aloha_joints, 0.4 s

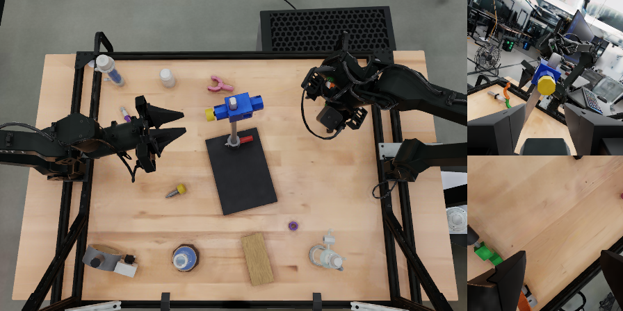R joints -30 71 54 -48 0 -89, 149 -214 161, 21 35 -91, 47 78 41, 56. L joints 3 55 28 27 -12 154, 50 113 305, 25 -97 0, -86 -22 46, 40. Camera -160 -3 949, 21 1 -98, 0 -100 -1
[0.059, 0.957, 0.490, 0.479, -0.202, 2.680, 0.51, -0.517, 1.245, 0.949, -0.838, 0.002, -1.556, 0.70]

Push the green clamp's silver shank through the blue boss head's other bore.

[0.059, 0.957, 0.490, 0.479, -0.202, 2.680, 0.52, -0.530, 1.263, 0.795, -0.756, 0.175, -1.826, 0.71]
